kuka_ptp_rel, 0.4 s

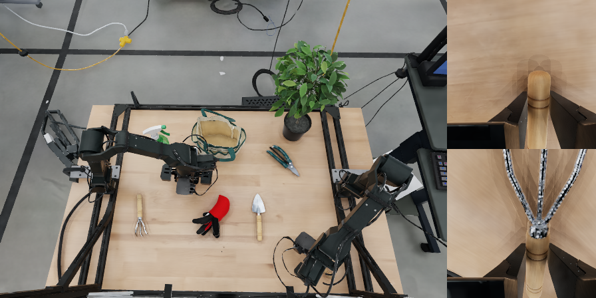R joints 53 101 56 -44 -14 99, -260 -319 23, -17 -17 -97, 70 -72 1, 16. L joints 6 108 66 -49 0 100, 31 145 19, 0 2 -100, 8 100 2, 16. Camera -291 4 1015, 42 1 -91, 1 -100 0

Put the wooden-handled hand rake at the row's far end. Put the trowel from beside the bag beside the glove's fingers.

R: PTP_REL {A1 -0.09, A2 -1.76, A3 2.06, A4 -3.91, A5 0.00, A6 -0.09}
R: GRIP(0.0)
L: PTP_REL {A1 0.37, A2 -4.11, A3 -1.18, A4 -2.94, A5 -0.01, A6 0.34}
L: GRIP(0.0)
